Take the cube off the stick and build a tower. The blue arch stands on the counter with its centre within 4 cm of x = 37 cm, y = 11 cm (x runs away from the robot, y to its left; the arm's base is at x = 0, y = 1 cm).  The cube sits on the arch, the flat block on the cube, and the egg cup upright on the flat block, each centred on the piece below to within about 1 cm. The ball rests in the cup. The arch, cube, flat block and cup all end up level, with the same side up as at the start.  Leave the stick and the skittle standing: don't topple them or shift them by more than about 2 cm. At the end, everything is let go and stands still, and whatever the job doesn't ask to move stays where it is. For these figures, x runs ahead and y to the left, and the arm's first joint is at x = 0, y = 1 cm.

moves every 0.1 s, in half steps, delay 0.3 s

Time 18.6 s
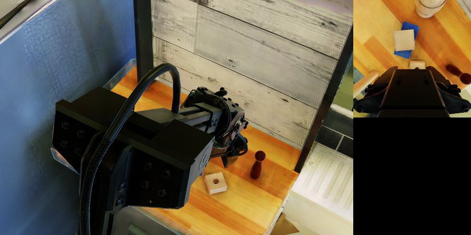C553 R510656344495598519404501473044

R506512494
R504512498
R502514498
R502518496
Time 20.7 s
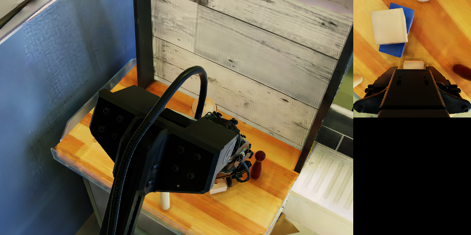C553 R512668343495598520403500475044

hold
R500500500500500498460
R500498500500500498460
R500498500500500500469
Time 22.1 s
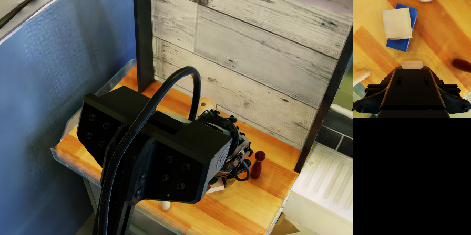C553 R511663340494598520403499475029

R469462568
R466486559498496500490
R476494534
R482508525498496500490
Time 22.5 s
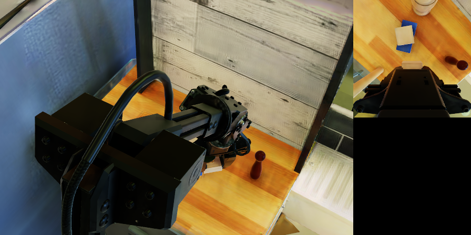C553 R509650344496598521402500480029

R486514525500496500490
R484514527
R486512523502496500490
R488508521
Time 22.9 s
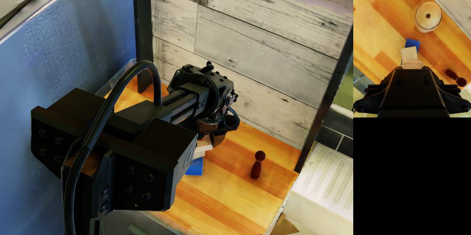C553 R506648351495598521402500479029

R491504515
R493508511
R494514506500500500490
R494518504
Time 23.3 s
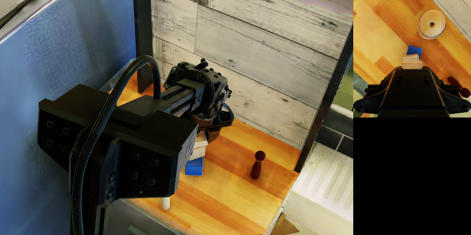C553 R504650354495598521402500478029

R494516504498500500490
R494510502
R494504504
R494502504
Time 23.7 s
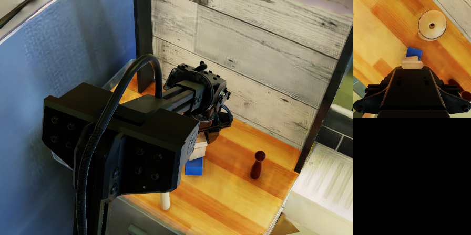C553 R504652354495598521402500479029

R494500504
R494500504
R494500504
R496500502
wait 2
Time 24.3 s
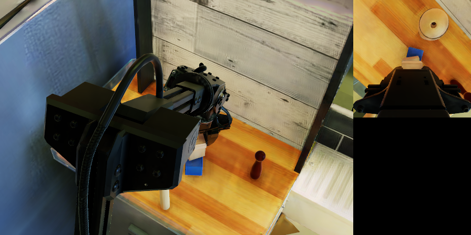C553 R504653354495598521402499479030

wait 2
R500502500500500500517
R500500502500500500517
R500502500500500500515
hold
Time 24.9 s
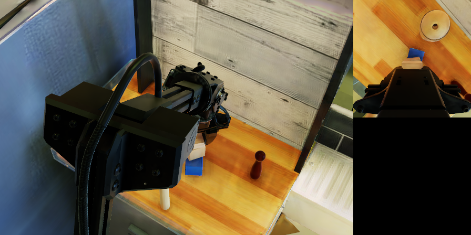C553 R504653355495598521402499478030

hold
hold
R500476500
R498452500498502500500
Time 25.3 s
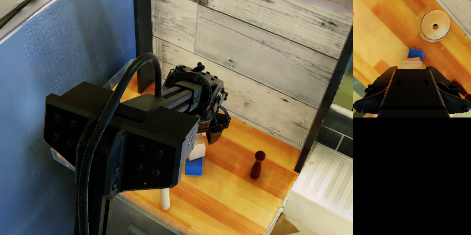C553 R504653355495598521402499478045

R500444524492512499500
R500446548490518497500
R504476560488518497510
R510506553486518497510
R513524541484516499506
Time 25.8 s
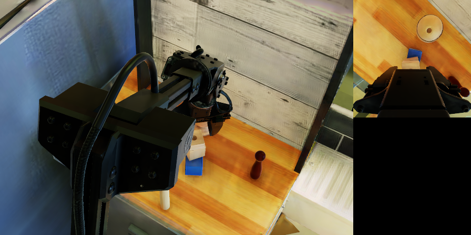C553 R504646358496598517401499485045

R507518520490508501500
R505516516492504501500
R507512518492506499500
R507514518494506498500
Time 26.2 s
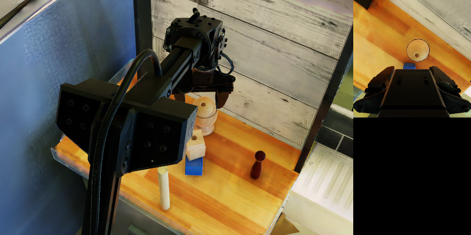C553 R506645368499599511400500497055

R505514512494504500500
R505510510494504500500
R504506506
R502508504
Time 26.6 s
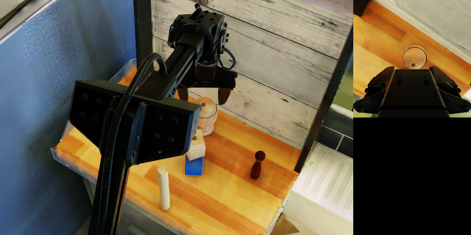C553 R507647372500600508400500501055

R502512504496502500500
R502512504494504500500
R500510502
R500504500
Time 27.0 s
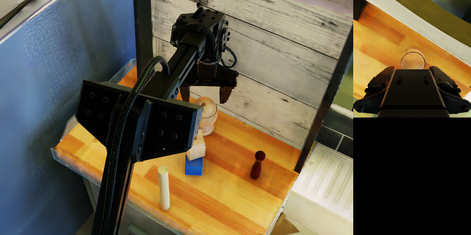C553 R508649374500600507400500503055

hold
hold
hold
hold
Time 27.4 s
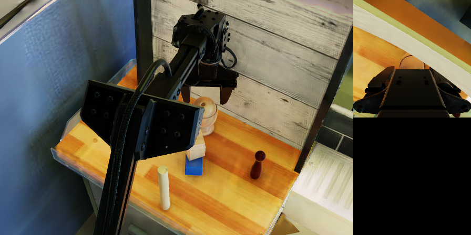C553 R508650375500600505400500504055

hold
R500516498
R500530496
R500534496
